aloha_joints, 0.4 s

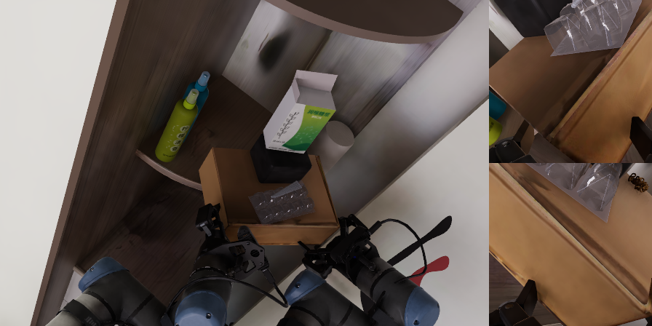R joints -136 -64 -111 -54 136 -76, 321 -470 518, 84 17 -52, 46 -73 51, 88. L joints -139 -80 -107 -18 104 24, 335 -261 523, 76 -50 -41, -65 -60 -47, 88. Camera -125 197 1415, 51 -44 -74, -22 -90 38
[-2.423, -1.391, -1.871, -0.321, 1.823, 0.417, 1.00, -2.366, -1.109, -1.935, -0.940, 2.376, -1.330, 1.00]

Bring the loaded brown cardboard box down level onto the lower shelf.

[-2.467, -1.359, -1.896, -0.331, 1.845, 0.407, 1.00, -2.424, -1.070, -1.943, -1.016, 2.424, -1.397, 1.00]
